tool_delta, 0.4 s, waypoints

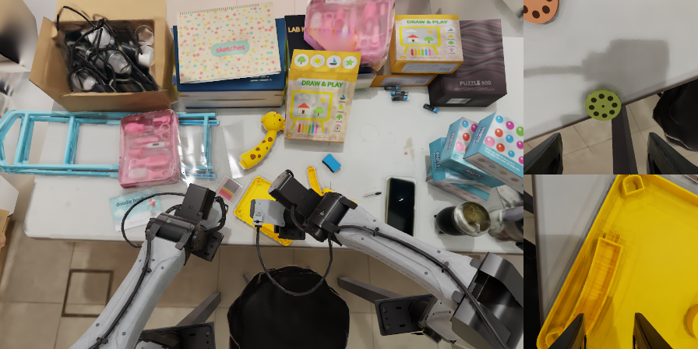R 40 728 71, -38 92 0, 6 2 100, 31. L -147 733 21, 0 100 -1, 90 -1 -43, 55. Camera 789, 0 97 25, 100 0 0

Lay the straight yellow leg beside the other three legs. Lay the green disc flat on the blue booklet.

R500496504490497524499 L500501500500500500500
